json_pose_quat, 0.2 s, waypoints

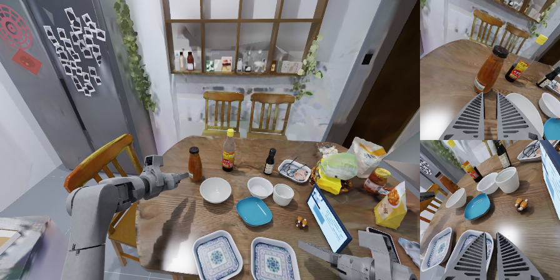R 330 -290 72, 65 48 -59, 14 -84 -53, 20. L 592 142 133, 74 -39 -55, -19 -91 38, 26. Base. Camera 51 27 671, 84 0 -55, 0 -100 0
{"right": {"position": [0.330, -0.290, 0.072], "rotation": [0.282, -0.890, 0.035, -0.356], "gripper": 0.020}, "left": {"position": [0.592, 0.142, 0.133], "rotation": [0.217, 0.879, -0.006, 0.424], "gripper": 0.026}, "base": [0.000, 0.000, 0.000]}

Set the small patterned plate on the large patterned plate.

{"right": {"position": [0.329, -0.286, 0.061], "rotation": [0.278, -0.891, 0.034, -0.356], "gripper": 0.021}, "left": {"position": [0.592, 0.143, 0.133]}}
